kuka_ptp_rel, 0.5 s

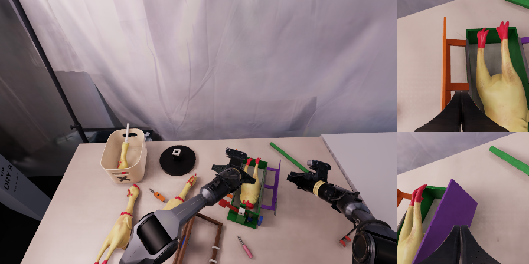R joints -24 91 -42 -90 -33 92, 389 -335 166, 79 24 -57, 0 -92 -40, 0. L joints -53 123 -103 26 42 -40, 404 -98 185, 62 -27 -74, -42 -91 -2, 0. Camera -63 51 894, 70 -1 -71, -3 -100 -2

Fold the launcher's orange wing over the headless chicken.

L: PTP_REL {A1 12.96, A2 -1.23, A3 0.36, A4 -29.22, A5 6.11, A6 35.27}
